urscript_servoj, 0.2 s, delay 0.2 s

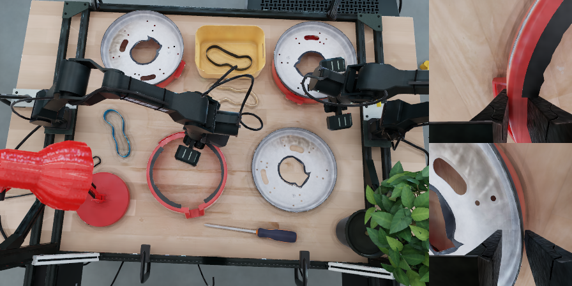R joints -14 66 32 -48 15 153, 87 -294 67, 29 9 -95, -93 -19 -30, 19. L joints -5 124 89 -54 1 14, -40 60 32, -2 -1 -100, -94 33 1, 11. Camera -273 17 1012, 22 0 -98, 3 -100 1
servoj([-0.2382, 1.1443, 0.5594, -0.8310, 0.2576, 2.6728]) # right
rq_move(194) # right
servoj([-0.0859, 2.1720, 1.5569, -0.9396, 0.0201, 0.2427]) # left
rq_move(220) # left

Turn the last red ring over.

servoj([-0.1746, 1.0842, 0.6616, -0.9898, 0.2597, 2.7137]) # right
rq_move(192) # right
servoj([-0.0819, 2.1093, 1.6000, -1.0263, 0.0175, 0.2593]) # left
rq_move(255) # left
